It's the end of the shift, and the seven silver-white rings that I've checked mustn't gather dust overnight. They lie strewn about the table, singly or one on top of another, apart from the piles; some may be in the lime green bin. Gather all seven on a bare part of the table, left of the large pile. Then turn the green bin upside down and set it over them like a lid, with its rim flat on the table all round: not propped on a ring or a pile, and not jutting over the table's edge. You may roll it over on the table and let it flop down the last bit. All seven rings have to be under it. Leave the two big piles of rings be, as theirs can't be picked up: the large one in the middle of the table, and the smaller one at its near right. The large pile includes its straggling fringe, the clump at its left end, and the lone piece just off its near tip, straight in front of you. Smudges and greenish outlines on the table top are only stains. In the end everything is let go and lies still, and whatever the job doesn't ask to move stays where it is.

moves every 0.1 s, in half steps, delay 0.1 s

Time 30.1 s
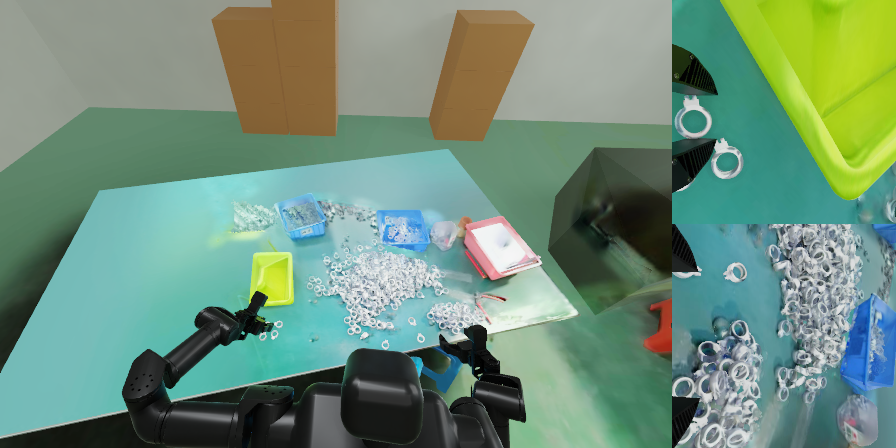C549 R609773350484561578598500521094e601757229 L426795366521590537587500451037e388694278

L496508495499498502510
L499506494500500500508
L499506494
L497506493
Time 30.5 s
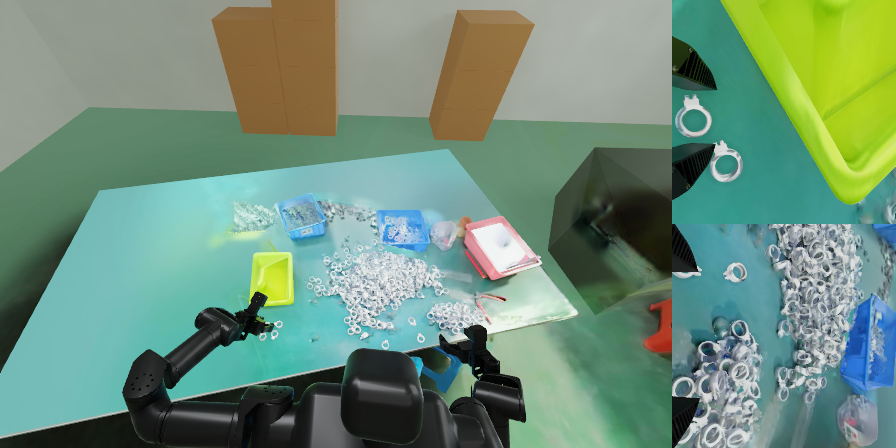C549 R609773350484561578598500521094e601757229 L426795366521590538587500451046e388694278

L497504493
L498504496
hold
hold
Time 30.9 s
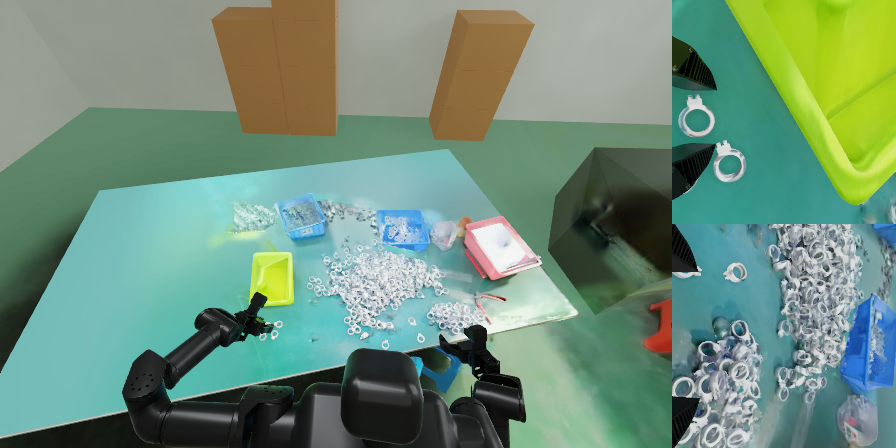C549 R609773350484561578598500521094e601757229 L426796366521590538587500451046e388693278

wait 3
L507474500
L514450497500502500500
L542454499502506501500
L565478495502508501500
L582490489499510497500
